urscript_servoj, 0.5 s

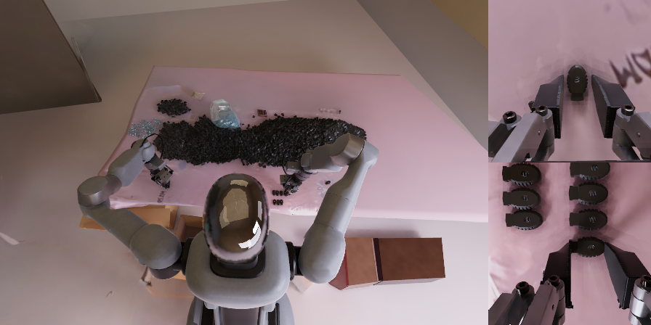R joints 47 67 -136 82 71 4 -33, 474 -212 14, -4 26 -96, 100 1 -4, 29. L joints -14 -34 70 -64 -3 -29 68, 487 427 13, -9 -15 -99, -85 52 0, 26. Camera -196 -27 1273, 56 3 -83, 5 -100 0
servoj([0.8123, 1.1623, -2.3739, 1.4305, 1.2462, 0.0684, -0.5714]) # right
rq_move(181) # right
servoj([-0.2414, -0.5870, 1.2246, -1.1107, -0.0496, -0.4984, 1.1835]) # left
rq_move(188) # left

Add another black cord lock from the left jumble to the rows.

servoj([0.8123, 1.1646, -2.3739, 1.4305, 1.2483, 0.0682, -0.5702]) # right
rq_move(142) # right
servoj([-0.2401, -0.5931, 1.2250, -1.1011, -0.0495, -0.5019, 1.1829]) # left
rq_move(234) # left
